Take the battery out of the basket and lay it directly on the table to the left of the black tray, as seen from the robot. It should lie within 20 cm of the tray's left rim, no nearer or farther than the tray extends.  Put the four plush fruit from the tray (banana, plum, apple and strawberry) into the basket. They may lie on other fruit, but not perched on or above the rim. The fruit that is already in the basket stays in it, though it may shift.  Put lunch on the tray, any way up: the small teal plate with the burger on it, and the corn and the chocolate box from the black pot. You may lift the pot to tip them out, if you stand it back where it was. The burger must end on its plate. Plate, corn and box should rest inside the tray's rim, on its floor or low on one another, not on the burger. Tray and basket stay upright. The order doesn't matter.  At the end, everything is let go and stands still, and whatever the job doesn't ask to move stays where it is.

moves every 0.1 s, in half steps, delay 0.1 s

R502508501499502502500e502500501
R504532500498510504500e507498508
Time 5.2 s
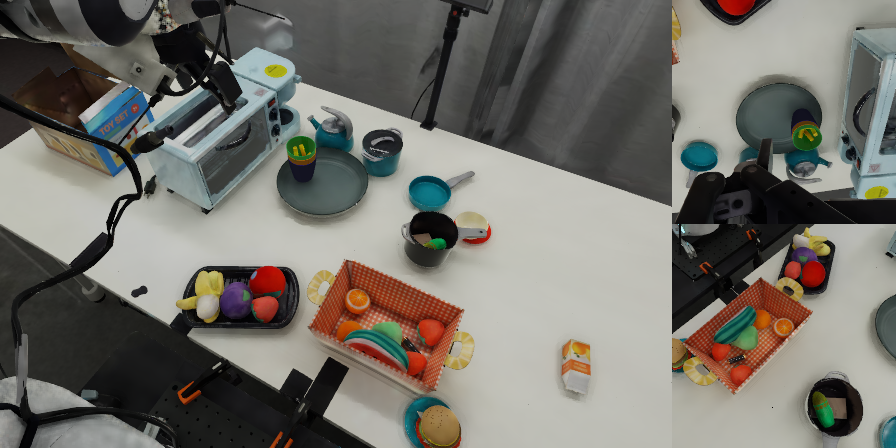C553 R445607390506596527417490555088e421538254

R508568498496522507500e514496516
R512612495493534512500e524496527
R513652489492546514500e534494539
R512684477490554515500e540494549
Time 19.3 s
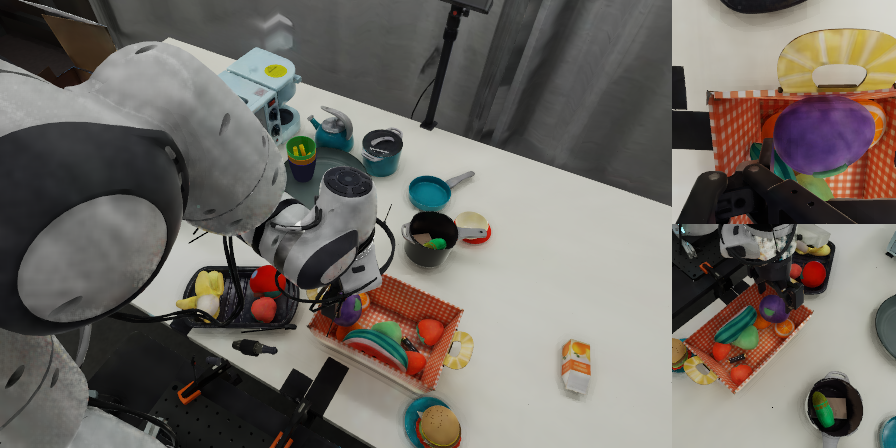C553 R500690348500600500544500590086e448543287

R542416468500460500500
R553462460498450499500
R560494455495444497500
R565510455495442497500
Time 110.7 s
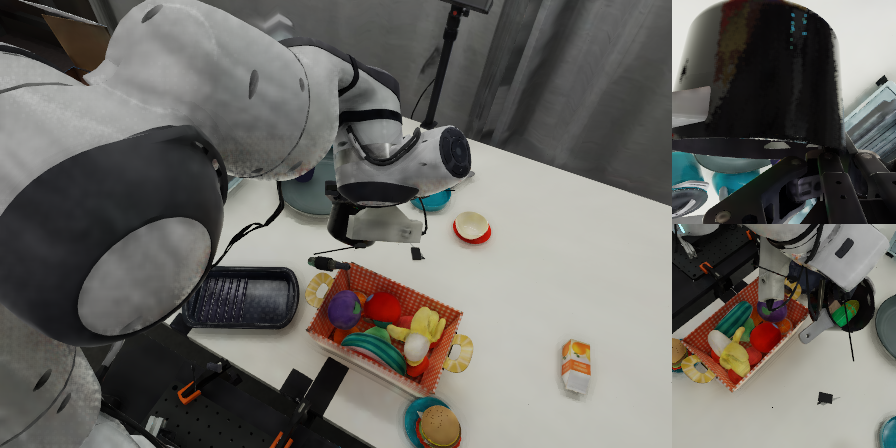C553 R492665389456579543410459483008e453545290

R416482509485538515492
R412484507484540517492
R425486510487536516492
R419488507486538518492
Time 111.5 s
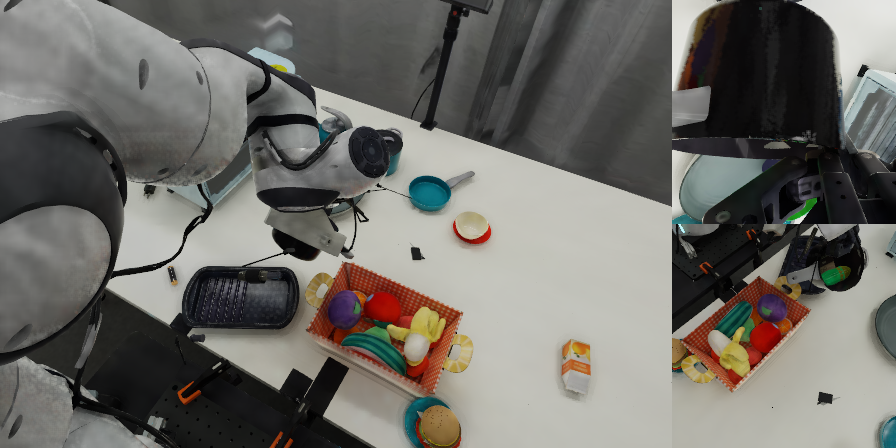C553 R468666386460581542416449519008e442540283

R429486505491536518492
R422488501490538519492
R417490499490542522492
R429488501492536519492
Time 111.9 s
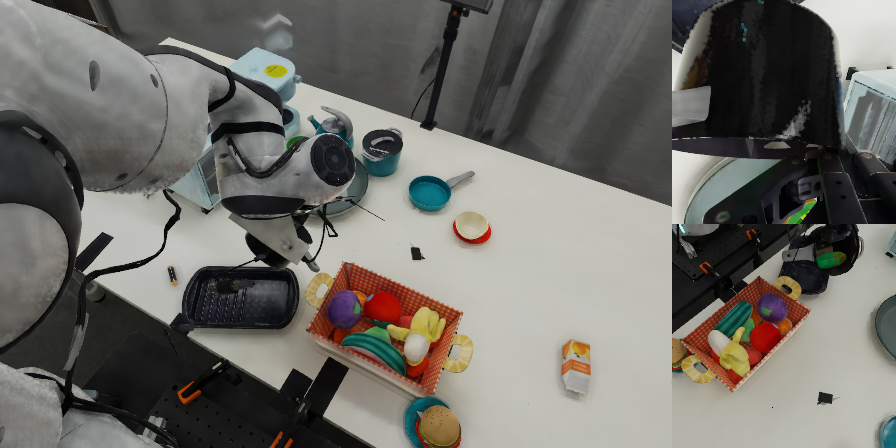C553 R458668384460581543423445533008e438539279

R425490496493538521492
R419490495492540523492
R431488497494536520492
R424492493495538522492
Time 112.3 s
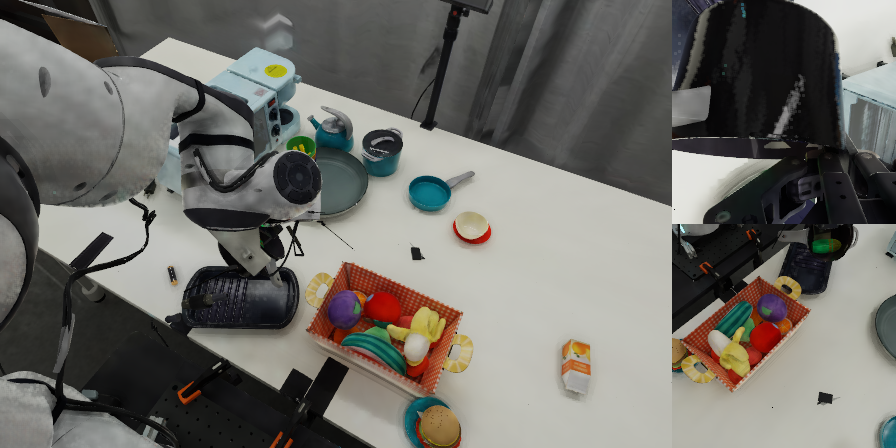C553 R447670380461580545437441550008e433538275

R419492491496542525492
R434490496497534523492
R433494494497538523492
R432496495497542528492
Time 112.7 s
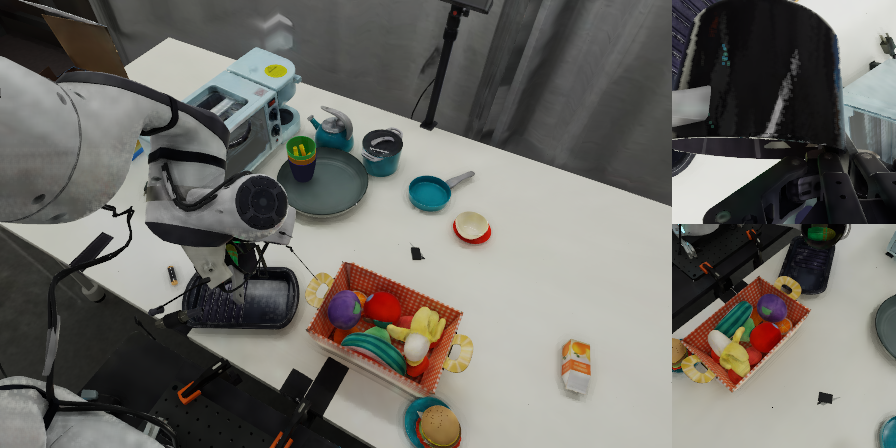C553 R437672376462578549451438561008e430537272

R431502497497548530492
R430506499498550533492
R444510507500552534492
R457512513503550533492
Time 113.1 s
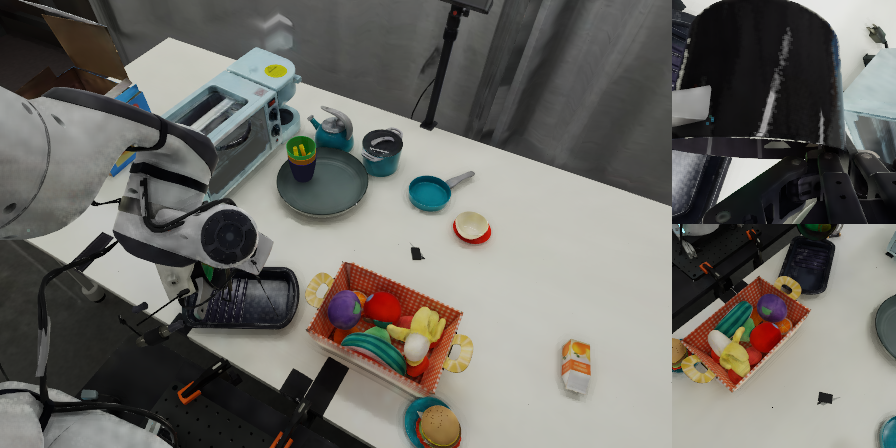C553 R429675371464575556476435572008e428537270

R474518523505550532492
R485524528506550531492
R491532534509546534492
R492538536511542538492
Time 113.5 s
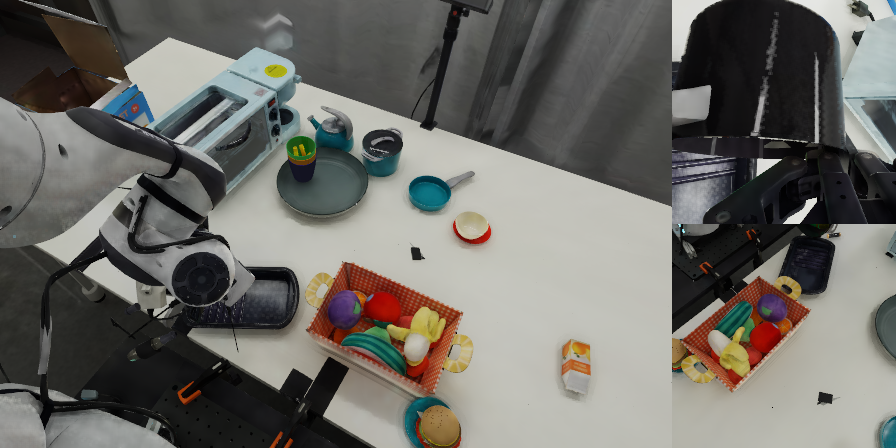C553 R427679369470570565502433574008e429538273

R505550537514528546492
R524562536517520552492
R535558537517514548492
R536552535514508542492
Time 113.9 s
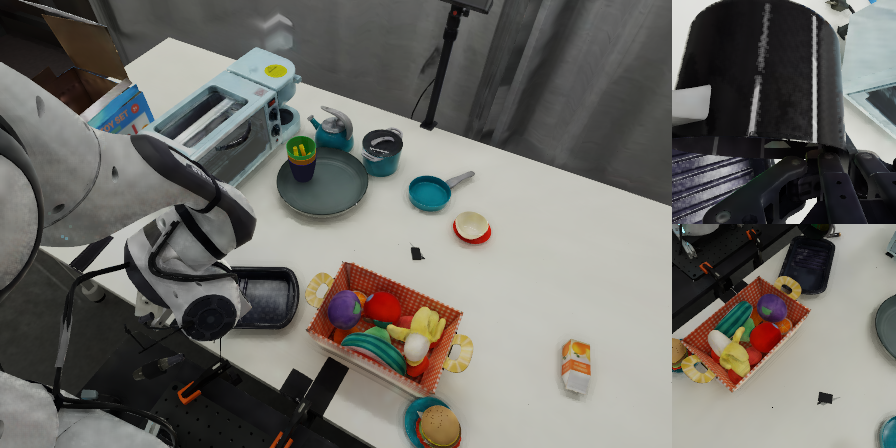C553 R428686368464560572524432569008e434540282

R527540535512506536492
R519526540514502533492
R518520543515502531492
R522518544513502530492
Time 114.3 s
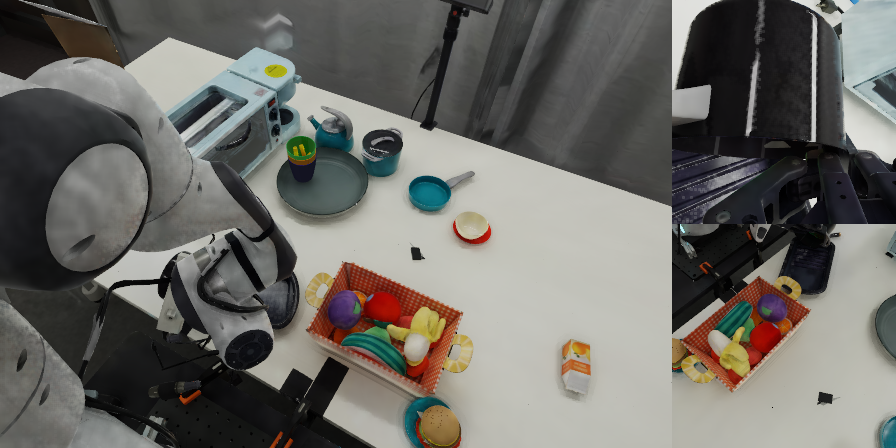C553 R430692366458553574533433567008e443543292

R526522541513504532492
R527524539513504532492
R524518540513504534492
R522514539514504537492
